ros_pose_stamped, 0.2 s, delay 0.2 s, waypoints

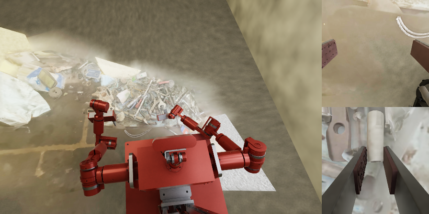R 498 -13 20, 42 13 -90, 14 -99 -7, 19. L 385 410 222, -5 1 -100, -1 -100 -1, 94. Camera -113 49 1395, 45 -3 -89, -11 -99 -2
right_pose: {position: {x: 0.4981, y: -0.0126, z: 0.0202}, orientation: {x: -0.972, y: -0.062, z: -0.222, w: 0.052}}
right_gripper: {position: 0.0192}
left_pose: {position: {x: 0.3855, y: 0.4098, z: 0.2222}, orientation: {x: -1.000, y: 0.005, z: 0.023, w: 0.006}}
left_gripper: {position: 0.0940}

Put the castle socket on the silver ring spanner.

right_pose: {position: {x: 0.4809, y: -0.0228, z: 0.0422}, orientation: {x: -0.962, y: -0.181, z: -0.191, w: 0.075}}
right_gripper: {position: 0.0000}
left_pose: {position: {x: 0.3852, y: 0.4099, z: 0.2222}, orientation: {x: -1.000, y: 0.005, z: 0.024, w: 0.006}}
